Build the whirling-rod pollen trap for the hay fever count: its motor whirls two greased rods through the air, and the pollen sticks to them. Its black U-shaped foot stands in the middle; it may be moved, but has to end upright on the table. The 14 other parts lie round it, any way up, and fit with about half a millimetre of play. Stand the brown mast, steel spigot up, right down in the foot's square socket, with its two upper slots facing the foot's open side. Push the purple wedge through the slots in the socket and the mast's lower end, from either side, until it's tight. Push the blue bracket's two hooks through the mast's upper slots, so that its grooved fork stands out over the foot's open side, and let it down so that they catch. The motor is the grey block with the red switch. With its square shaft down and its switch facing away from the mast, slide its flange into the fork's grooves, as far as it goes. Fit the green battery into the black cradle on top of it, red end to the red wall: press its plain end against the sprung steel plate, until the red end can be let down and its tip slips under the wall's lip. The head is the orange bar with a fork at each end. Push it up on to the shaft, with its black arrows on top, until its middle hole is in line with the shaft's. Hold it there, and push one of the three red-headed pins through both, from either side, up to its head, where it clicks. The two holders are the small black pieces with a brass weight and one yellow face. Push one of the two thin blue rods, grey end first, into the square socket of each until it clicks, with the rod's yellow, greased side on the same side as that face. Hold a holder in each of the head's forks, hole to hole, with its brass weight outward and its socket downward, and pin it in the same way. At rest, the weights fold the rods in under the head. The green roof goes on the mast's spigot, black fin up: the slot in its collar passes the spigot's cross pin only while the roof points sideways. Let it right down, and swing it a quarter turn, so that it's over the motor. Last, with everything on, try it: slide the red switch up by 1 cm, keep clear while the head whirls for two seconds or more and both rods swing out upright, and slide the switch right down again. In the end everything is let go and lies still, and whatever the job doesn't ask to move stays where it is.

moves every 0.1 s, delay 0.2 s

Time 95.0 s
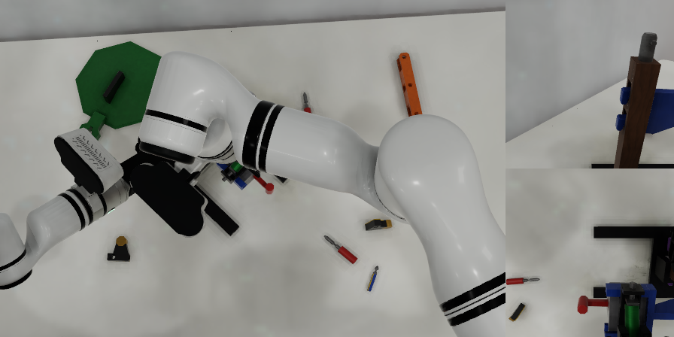C573 R503713316518596522427498568013e538625283 L479741331560549563572499431032e412669243

hold
hold
R499501499501501500490
R498501497503501499490
R498502498499500501490
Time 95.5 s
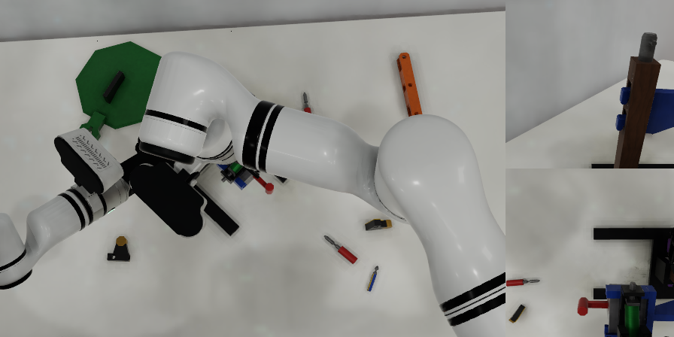C573 R502713316517596521427498569013e538625283 L479741331560549563572499431032e412669243

R499502499495499504490
R500503500493501507490
R501503501493501507490
R501503501493501507490
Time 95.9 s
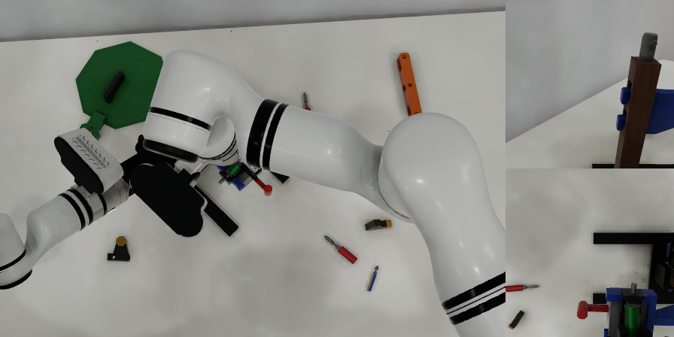C573 R502714315514597518427498568013e539626283 L479741331560549563572499431032e412669243

R501502501493501507490
R501503501493501507490
R501503501493501507490
R502502501496501504490
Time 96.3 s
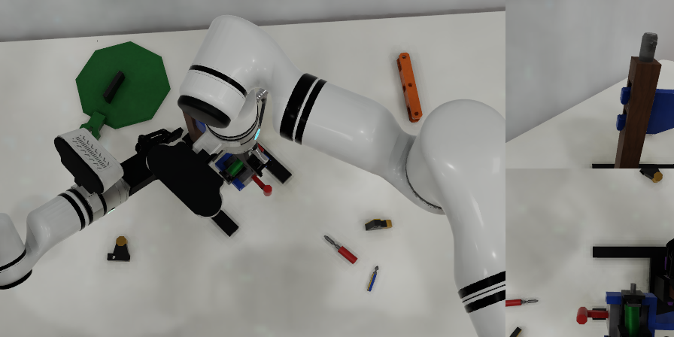C573 R501715315504600509427497568013e545627286 L479741331560549563572499431032e412669243

R501501501
hold
hold
R502500502
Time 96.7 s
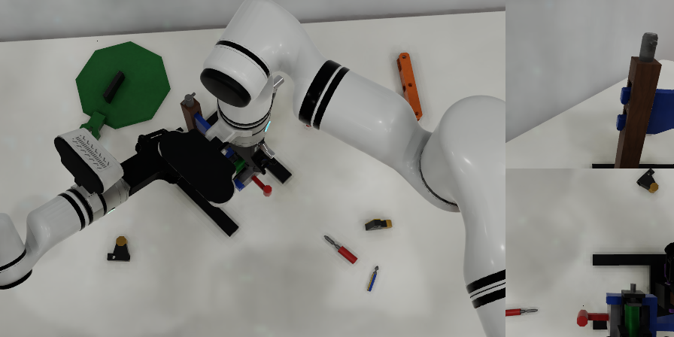C573 R502716315499600504428497569013e548628287 L479741331560549563572499431032e412669243

R502500502499502500490
R502501502499502500514
R502501501500501500508
R501500500500500500506
R502500501
R503499502
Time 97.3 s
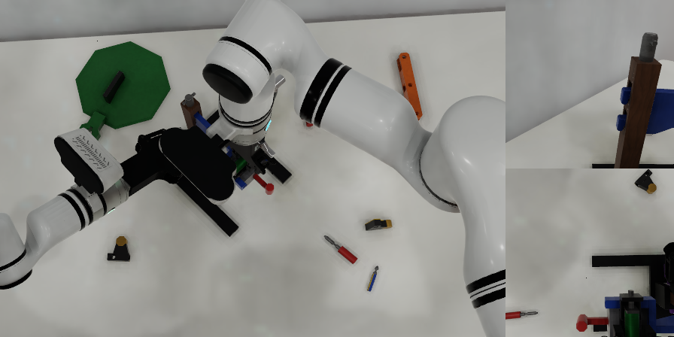C573 R501716315499600503429497570022e548628287 L479741331560549563572499431032e412669243

R502499501
R502492501
R501484500
R499479500
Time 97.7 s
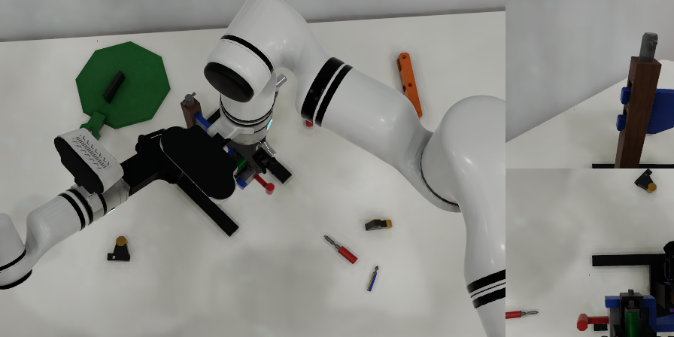C573 R502715315499600502429497570021e548628287 L479741331560549563572499431032e412669243

R499479500
R511487509504494500516
R523494518507488500516
R532503522507488500510
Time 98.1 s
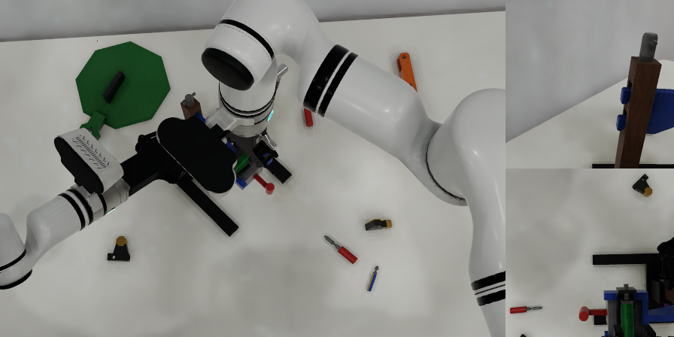C573 R502708316499600503428497569024e550624287 L479741331560549563572499431032e412669243

R533508522506491500500
R532510519505492500500
R531512518505492500500
R531514518505492499500
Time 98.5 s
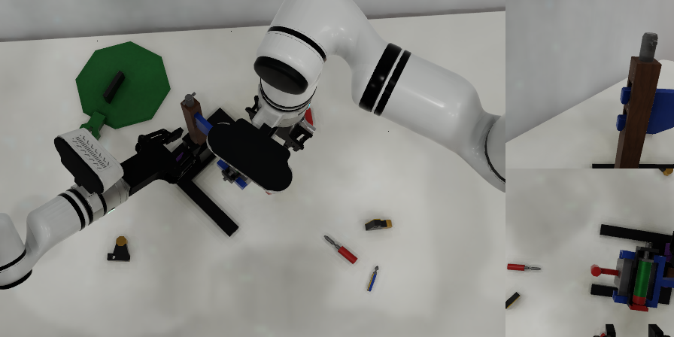C573 R513709323498599512417491555036e562625289 L479741331560549563572499431032e412669243

R530515517505492499500
R529516516506492499500
R531517515506492499500
R530517514505492499500
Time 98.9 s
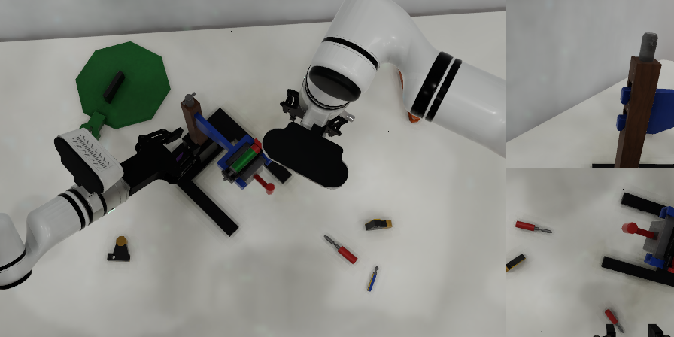C573 R525715330497598519411489543036e574627289 L479741331560549563572499431032e412669243

R530517515505492499500
R530518515505491498500
R530518514505492498500
R529518513505493498500
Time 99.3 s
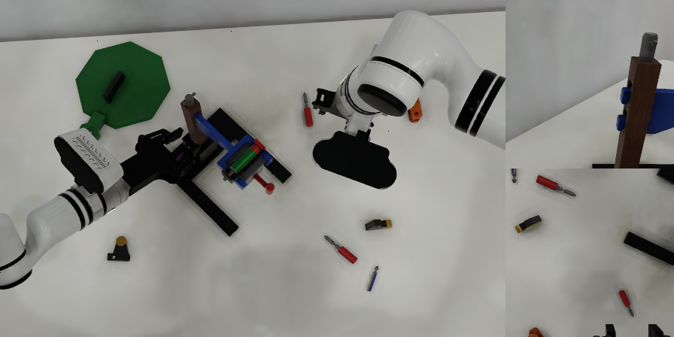C573 R536722336495596526405487529036e584631286 L479741331560549563572499431032e412669243

R529519513505492498500
R529519513505492498500
R530520513505493498500e519515488
R530520513506492498500e518516488
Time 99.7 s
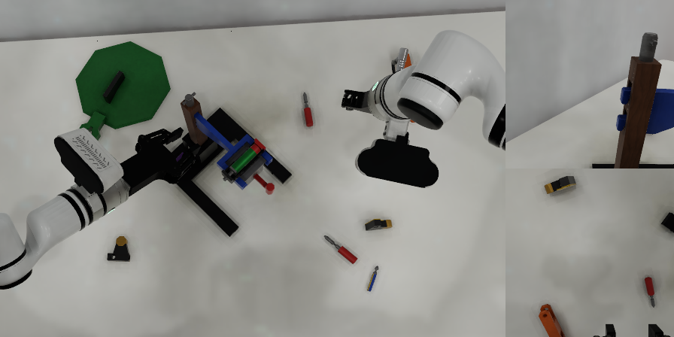C573 R547729341495594533402489516036e592634283 L479741331560549563572499431032e412669243

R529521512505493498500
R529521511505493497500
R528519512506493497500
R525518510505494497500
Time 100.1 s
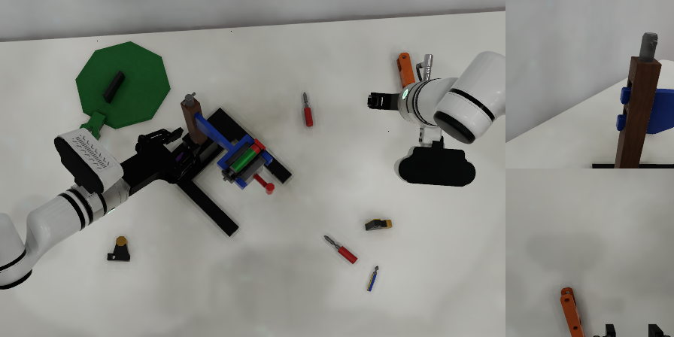C573 R557735346493592539400491504036e598639279 L479741331560549563572499431032e412669243

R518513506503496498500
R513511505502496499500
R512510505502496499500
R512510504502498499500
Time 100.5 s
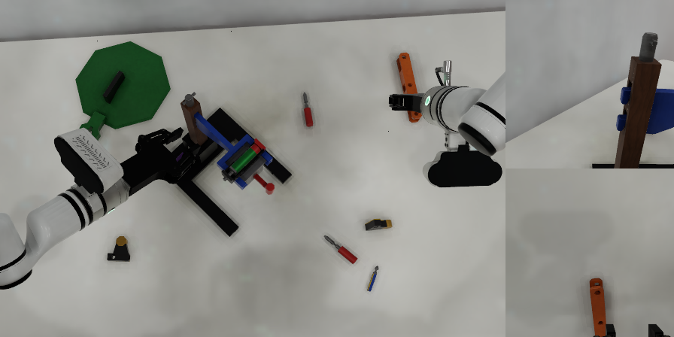C573 R567742351493589545400496493036e601643276 L479741331560549563572499431032e412669243

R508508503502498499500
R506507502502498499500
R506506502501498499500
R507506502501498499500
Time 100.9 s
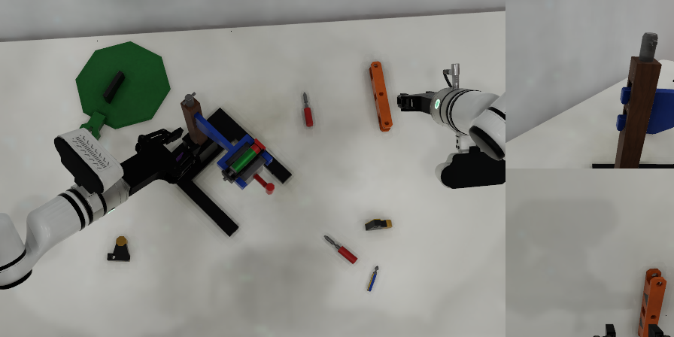C573 R571745352493588548401498489036e602645274 L479741331560549563572499431032e412669243

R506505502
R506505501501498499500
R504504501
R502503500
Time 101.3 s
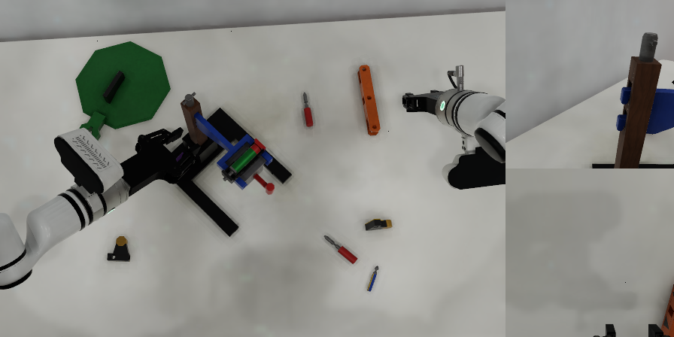C573 R574747354493587549401500486036e602646274 L479741331560549563572499431032e412669243

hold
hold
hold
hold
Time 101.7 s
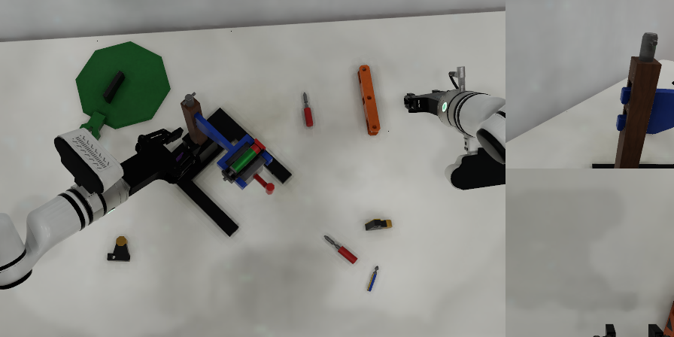C573 R575747354493587549401500485036e602646273 L479741331560549563572499431032e412669243

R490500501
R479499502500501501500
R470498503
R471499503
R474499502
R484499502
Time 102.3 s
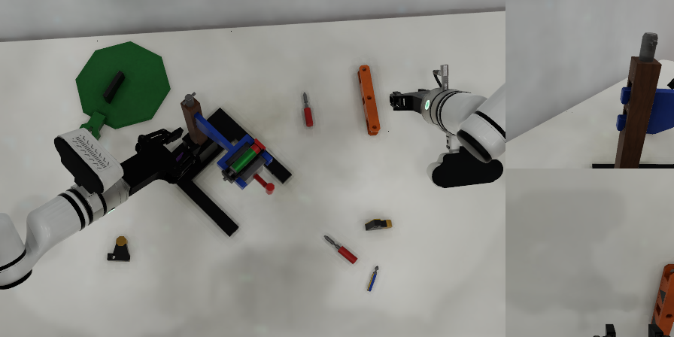C573 R567748355493587549401499487036e598647275 L479741331560549563572499431032e412669243

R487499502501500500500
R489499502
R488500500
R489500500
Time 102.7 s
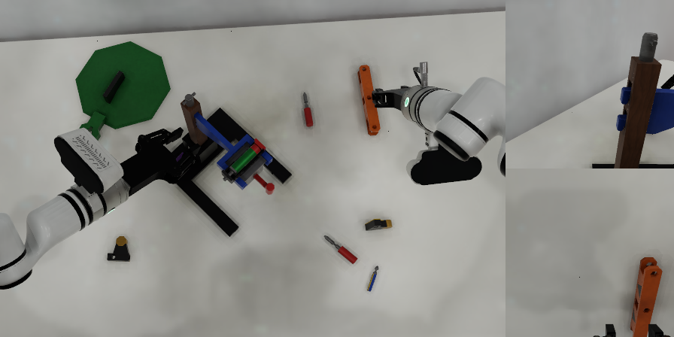C573 R561747356493586550401499487036e594648277 L479741331560549563572499431032e412669243

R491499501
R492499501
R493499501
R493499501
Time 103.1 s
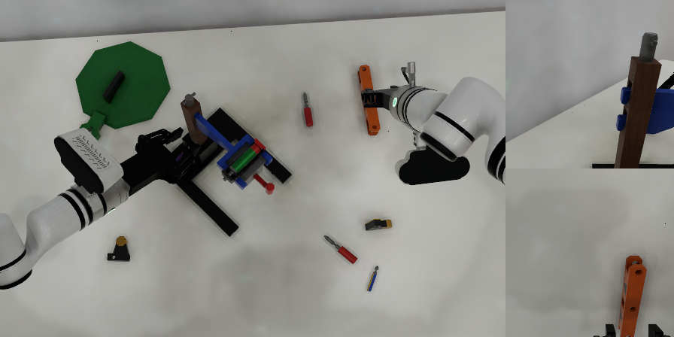C573 R557747356492586550401499487036e592649278 L479741331560549563572499431032e412669243

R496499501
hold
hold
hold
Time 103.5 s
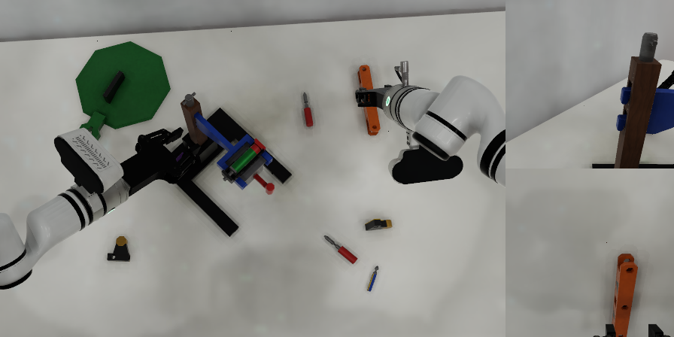C573 R555747356492586550401499486036e591649279 L479741331560549563572499431032e412669243

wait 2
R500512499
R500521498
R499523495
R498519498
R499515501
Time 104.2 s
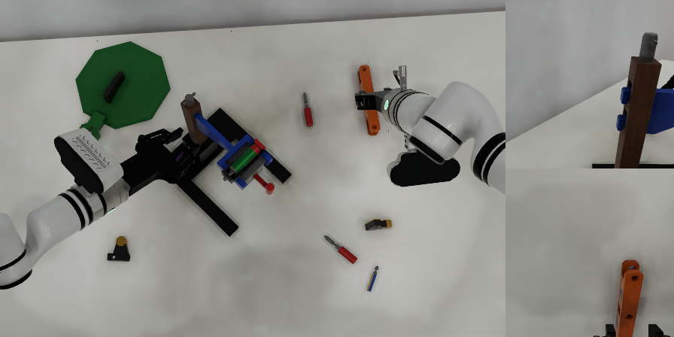C573 R555751356493586550401499487036e589651278 L479741331560549563572499431032e412669243

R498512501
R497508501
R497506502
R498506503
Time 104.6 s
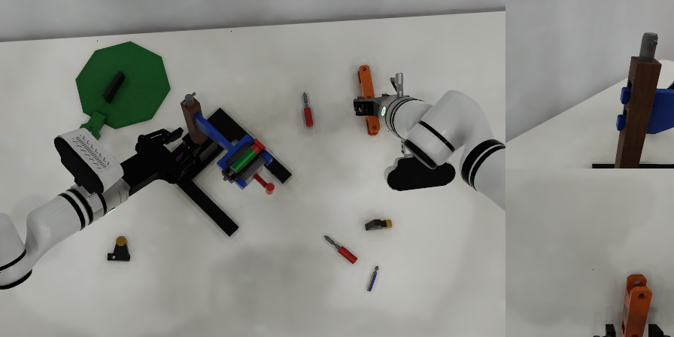C573 R555757356493586550401499487036e585655278 L479741331560549563572499431032e412669243

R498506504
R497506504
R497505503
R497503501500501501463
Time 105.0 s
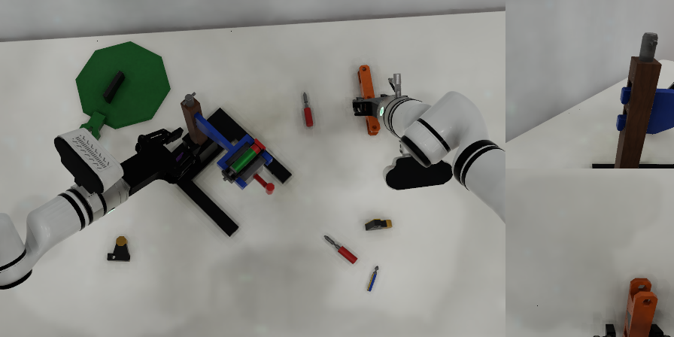C573 R555760357493586550401500486036e582657278 L479741331560549563572499431032e412669243

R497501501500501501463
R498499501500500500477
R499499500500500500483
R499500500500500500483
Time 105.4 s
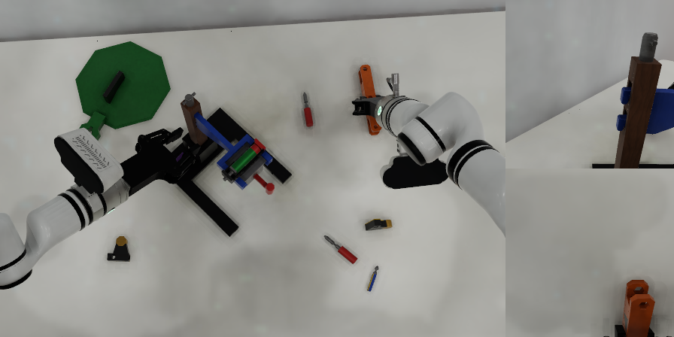C573 R555761358493586550401499487018e580658278 L479741331560549563572499431032e412669243

R500500500500499500483
hold
hold
hold
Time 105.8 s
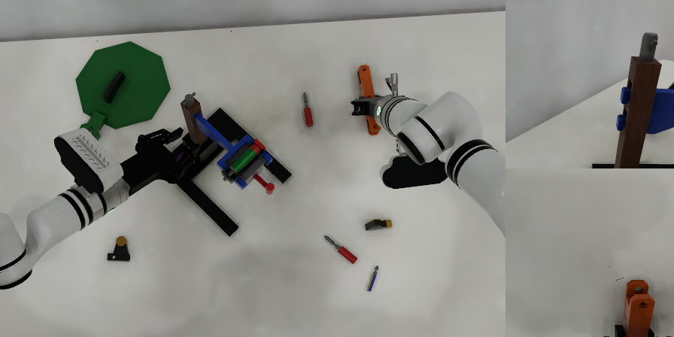C573 R555761358493587550401500487018e580657278 L479741331560549563572499431032e411668243

hold
R500487500 L500491490497503505500
R500474500 L501481479494505510500
R500477493500496503490 L496475477495505512500
R499486484499493508490 L493476477495505512500
R499493478498494510490 L495477478495504510500
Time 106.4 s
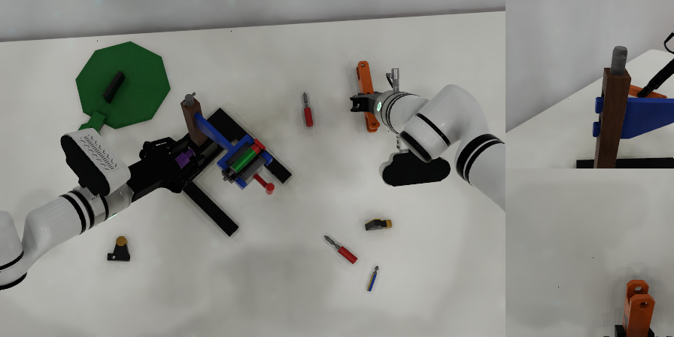C573 R553755357490586549401497486018e585654278 L481736324560557556569500427032e405660245

R497492475499495510490 L499477479496505510500
R492491470499494511490 L502480475495505510500
R492491469498494511490 L504479477496505509500
R491492469498495511490 L507483477496506509500
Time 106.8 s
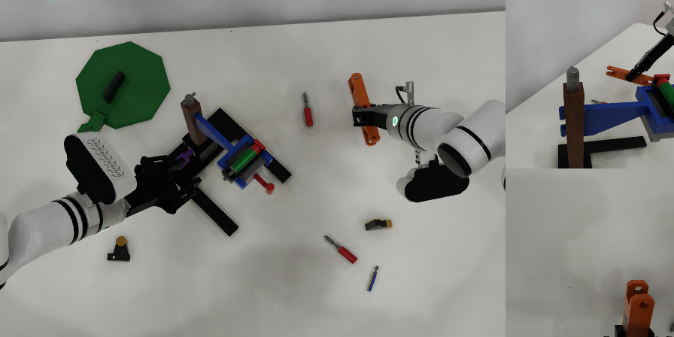C573 R549751348473584546405483475018e598652273 L481728313554570547563503422032e399641250

R488492468498495511490 L511486474495506509500
R488494468498495511490 L514486475496506508500
R487494470498495511490 L517493477496506507500
R485496468497495512490 L519501479495506507500
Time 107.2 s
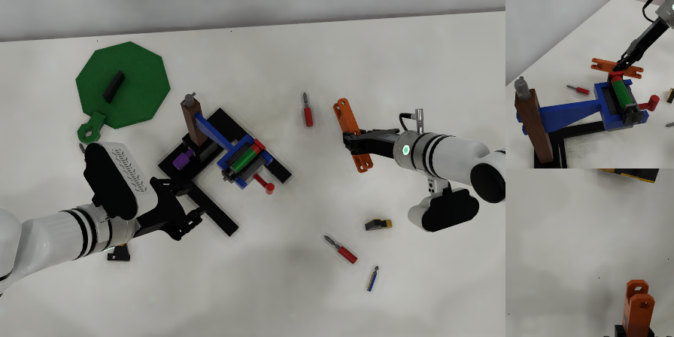C573 R544748335456580541411469466018e607652265 L484723301548580537556504418032e402625258

R484497466497494511490 L521503478495506507500
R481499465496495511490 L513502486503516508500
R479498466497494512490 L505500495513529510500
R478497467497494512490 L500500501514528510500
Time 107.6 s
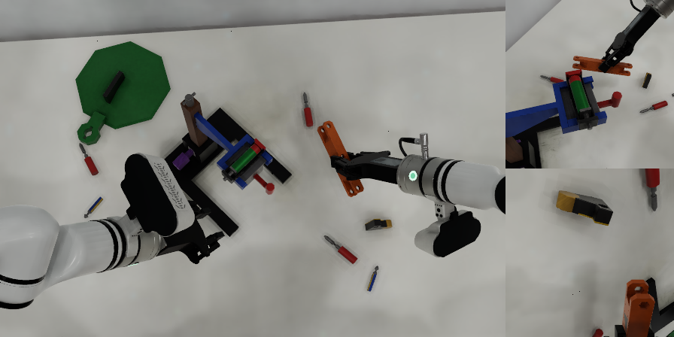C573 R537745324441572536421456459018e611658255 L491723292543586528546506411032e410619265

R478498468496494512490 L501500500514529510500
R476496469497493512490 L501500500514531510500
R476496471497494512490 L501500500513528509500
R475495470497494512490 L501499501513528509500
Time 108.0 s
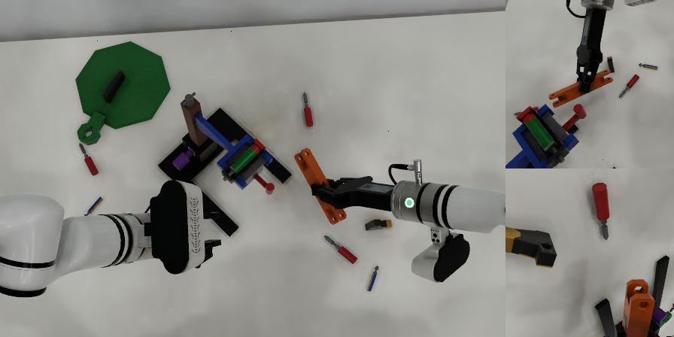C573 R528743312427562528433443452018e610665247 L491723292542586528499531405032e413617266

R474494472498494512490 L500500500515531511500
R474494473498494511490 L500500500514528510500
R473493474497494511490 L500500499514530510500
R473491476498493512490 L500500500514530510500
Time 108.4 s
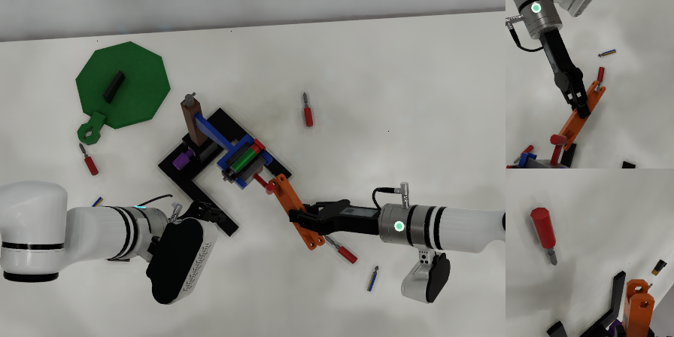C573 R519741301416550519448433447018e605671242 L491723292542586528454547424032e415615267

R475492479498494511490 L500500501512525509500
R481494485498496507490 L500501500508516506500
R484494488499497506490 L500501500503507503500
R486494490500497506490 Le492511497
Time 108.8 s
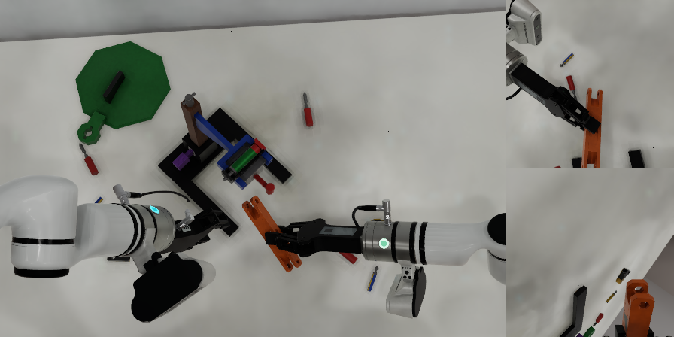C573 R509738292408538511462425445018e599676242 L491723292542586528425550458032e417614268

R487494491499497506490 Le488514496
R489495493499497505490 L497503497
R491496494500497504490 L498502498
R492496494500498504490
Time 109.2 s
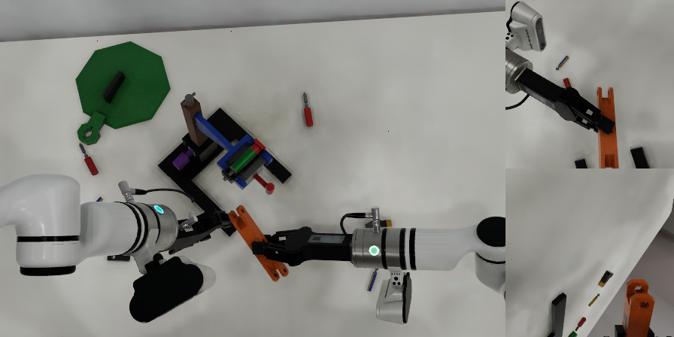C573 R505737289406532508469423444018e596677242 L492722292542586528422550463032e416617268

R492496495500498504490 Le489516495
R492496495500498503490 Le486520493
R492495496500498503490 L495505496
R495496496
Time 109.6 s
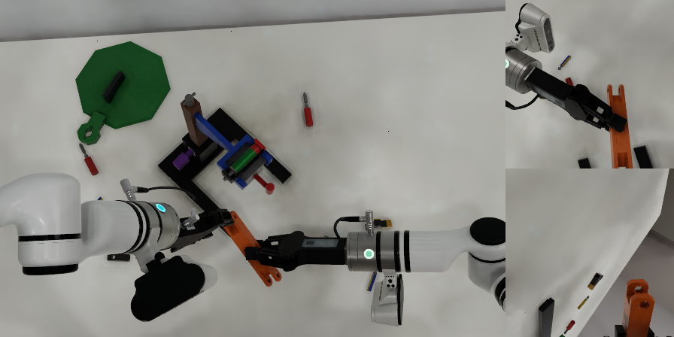C573 R502736286404528504475421444018e593678244 L492722292542586528422550463032e414619267

R497498498 L502497502
Le492512495
Le493511496
L498503498
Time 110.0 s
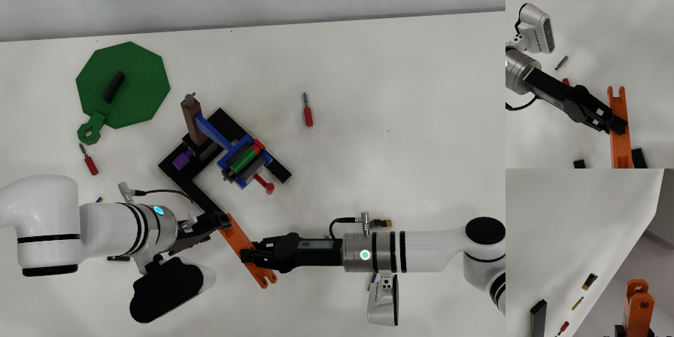C573 R501735285403526503477421443018e592679244 L492723292542586527422550462032e413621267

hold
hold
hold
hold
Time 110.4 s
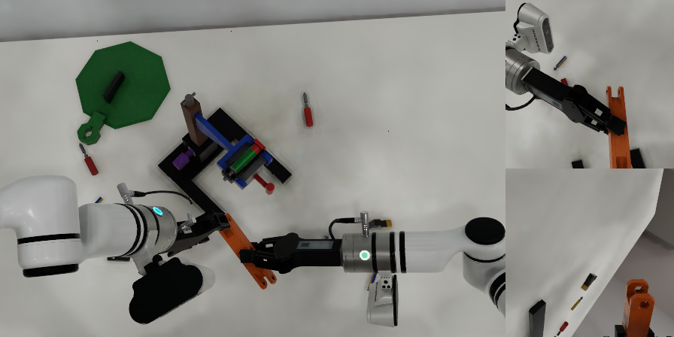C573 R500735285403526503477421443018e592679244 L491723292542587527422550462032e412623266

hold
hold
hold
L504507502500499499500
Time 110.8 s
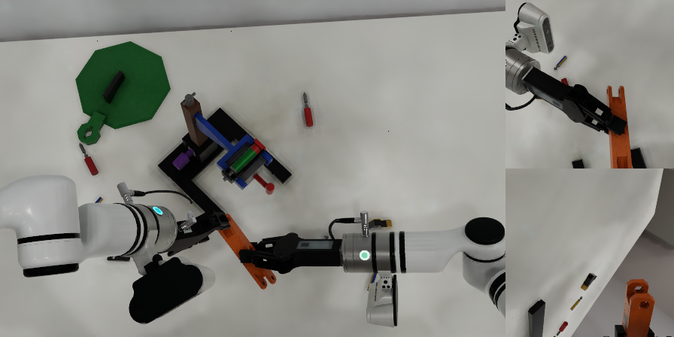C573 R500735285403525503477421443018e592679244 L491723292542587527422550462032e412624266

L507513503
L508513502500499500500
L507510501e501521499
L505509502e500521497
L503511500
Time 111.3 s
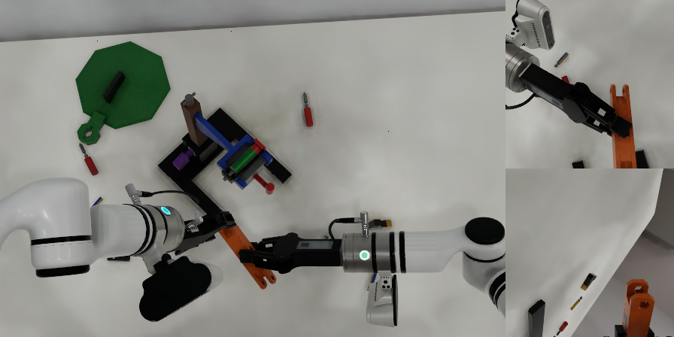C573 R500735285403525503478421443018e592679244 L494727293542586528423550461032e413629267

L502506500
L503504501
L503505502
L504507502e501512498
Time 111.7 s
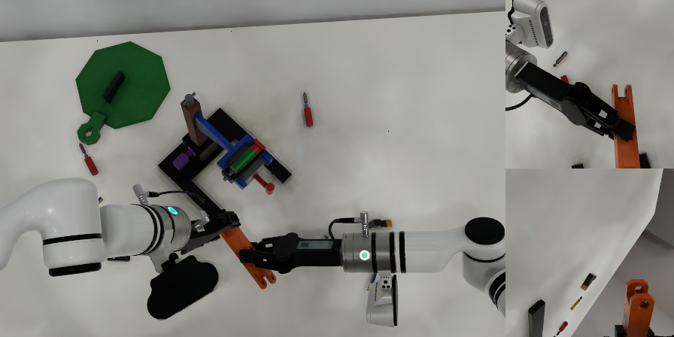C573 R500735285403525503478421443018e592679244 L495730294542586528423550461032e414634266

L504507501e500514497
L502506499
L500502499500500500468
L500500501500500499468
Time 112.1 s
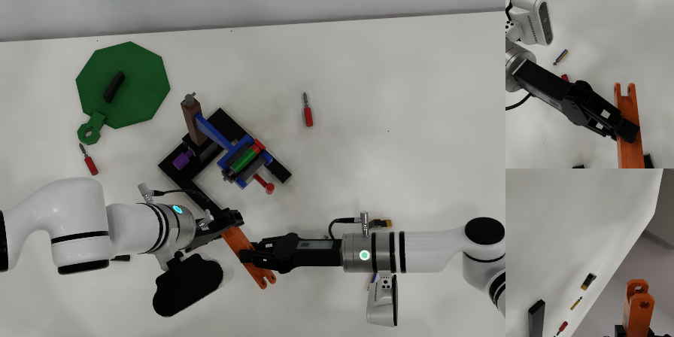C573 R500735285403525503478421443018e592679244 L496732294542586528423550461032e414638266

L500500500500500500479
L500500500500499500479
L499500500500499500479
hold
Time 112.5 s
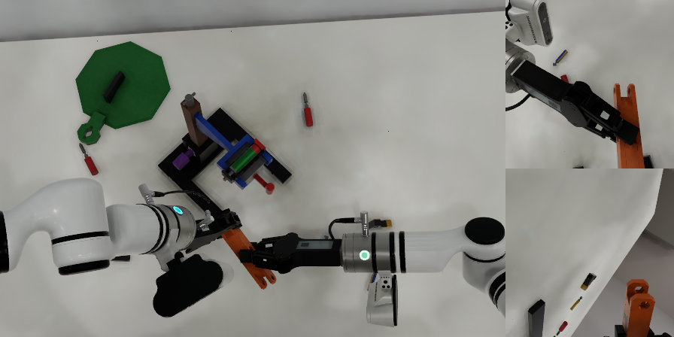C573 R500735285403525503478421443018e592679244 L496733294542586528423550461022e414638266

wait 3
R500500500500500500514
R500500500500500500509
R510497500500500500507
R521495500
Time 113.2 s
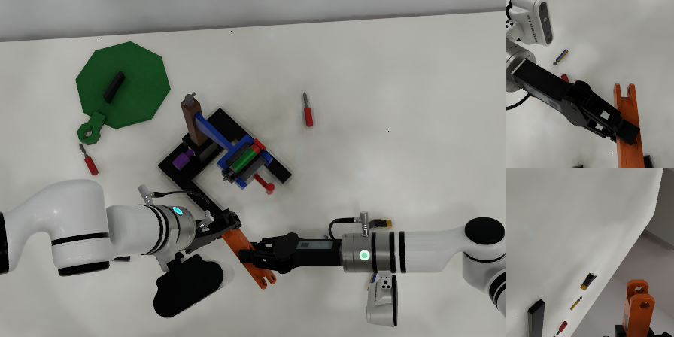C573 R500735285403525503478421443022e592679244 L496733294542586529423550460022e414639266

R527495500
R527495499
R520504504503506496504 L492500499
R515513509506511491500 L483500498
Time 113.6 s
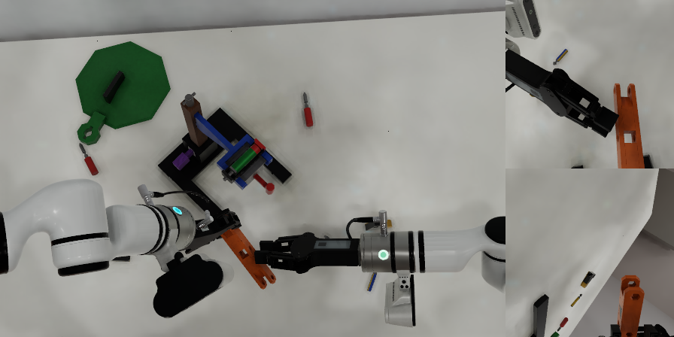C573 R508733285403525503478421443026e596677243 L496733295542586529423550460022e414638266

R515521513506513489500 L475500498
R517524516506513489500 L473500497
R516524519506514489500 L483500499e486500488
R515521521507514489500 L494500501e494504494
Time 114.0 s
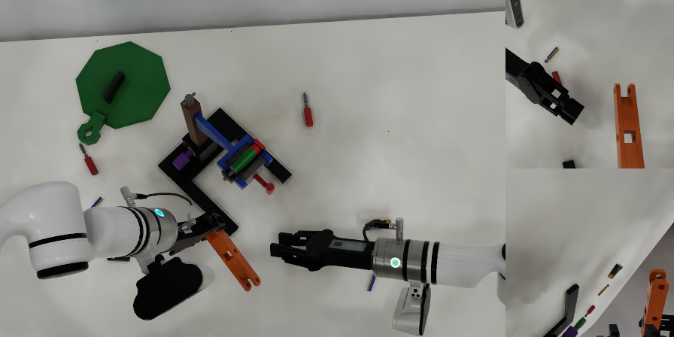C573 R514738290408535519461429442029e600677233 L489733294542586528423550461022e409637263

R513518523506513489500
R512516526506513489500
R510512528507512489500
R509511529506512489500
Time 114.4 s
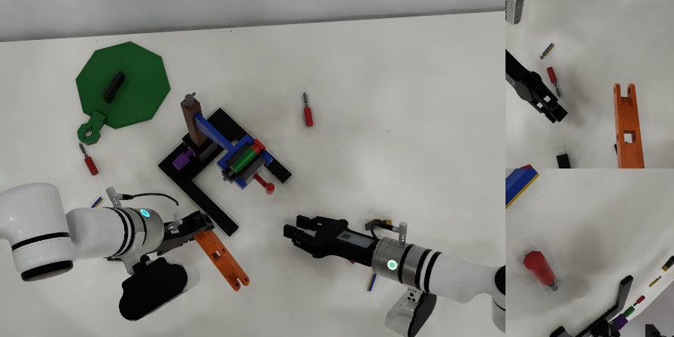C573 R520746299421547539439442446029e601677225 L486732294542586529423550461022e406637260

R509508531506512488500
R508505533507512488500
R501495533509510490500
R507495526508506491500
